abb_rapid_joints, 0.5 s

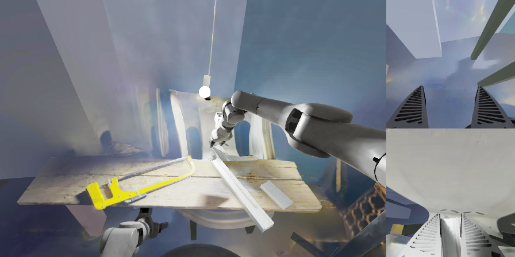R joints 24 -15 -79 -40 96 -53 -23, 746 -117 8, 45 8 -89, 18 -98 0, 46. L joints 68 0 1 -103 0 55 -1, 431 216 -249, 51 -3 -86, -2 -100 2, 119. Base. Camera 38 23 592, 83 -1 -55, -1 -100 0
T_ROB_R: MoveAbsJ [24.4,-15.4,-79.2,-39.9,95.9,-53.0,-23.0], vmax, fine, tool0;
T_ROB_R: g_MoveTo 46.3;
T_ROB_L: MoveAbsJ [67.6,0.2,0.7,-103.0,-0.4,54.8,-0.8], vmax, fine, tool0;
T_ROB_L: g_MoveTo 119.2;
Set_base [0.0,0.0,0.0];

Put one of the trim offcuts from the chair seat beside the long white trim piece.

T_ROB_R: MoveAbsJ [23.7,-32.1,-70.1,-63.8,103.2,-60.9,-34.4], vmax, fine, tool0;
T_ROB_R: g_MoveTo 43.0;
T_ROB_L: g_MoveTo 119.1;
